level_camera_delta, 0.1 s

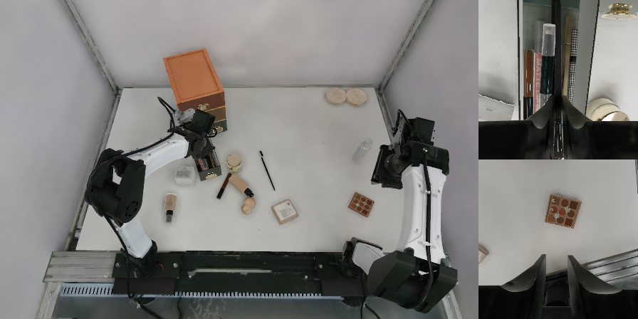R 389 744 369, 14 91 40, 94 0 -34, 23. L -136 863 550, -8 81 58, 91 -19 38, 6. Camera 940, -1 86 51, 100 1 0

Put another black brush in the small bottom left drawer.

R500500500500500500499 L509509527510498495494
